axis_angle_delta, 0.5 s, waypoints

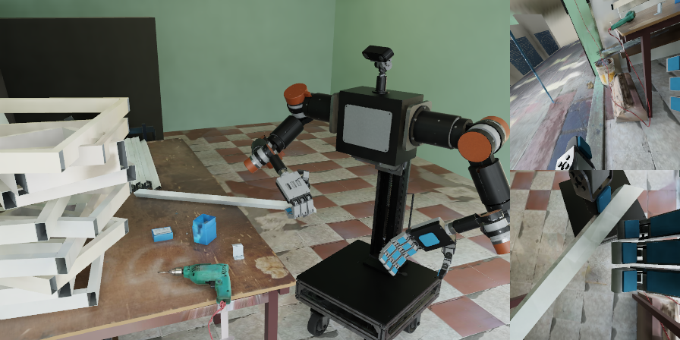R 419 -119 34, -35 -36 -87, -68 -54 50, 11, tips -100 -67 135, -92 -101 129, -58 -101 111, -32 -116 106. L 450 455 -2, 87 31 -39, 29 -95 -9, 145, tips -104 36 147, -157 205 127, -127 222 126, -95 235 127. Base. Head -22 36. Camera 1804 1011 856, -65 -67 -34, -72 70 0

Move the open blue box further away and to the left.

right position: 0.0 0.0 -0.4; rotation: -0.79 -0.58 0.22 0.3; gripper: 8.1; thumb: -0.1 1.4 0.8; index: -2.8 -4.1 1.5; middle: -3.7 -5.9 3.1; ring: -3.3 -5.9 3.3
left gripper: 14.4; thumb: 0.0 0.0 0.0; index: 0.0 0.0 0.0; middle: 0.0 0.0 0.0; ring: 0.0 0.0 0.0
base: 0.0 0.0 0.0
head: 0.3 -0.1
